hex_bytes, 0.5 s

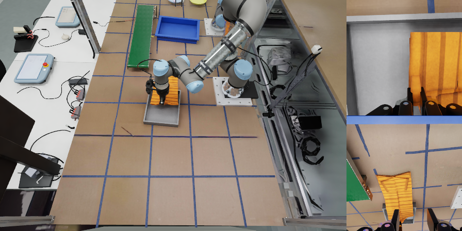R 68 697 1288, 0 79 -62, 100 -5 -5, 40. L -27 943 627, 0 100 0, 9 0 100, 12. Camera 1027, 4 87 49, 100 -4 0

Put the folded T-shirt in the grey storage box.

8008008008008008008D77FB6C4845800800800FE8
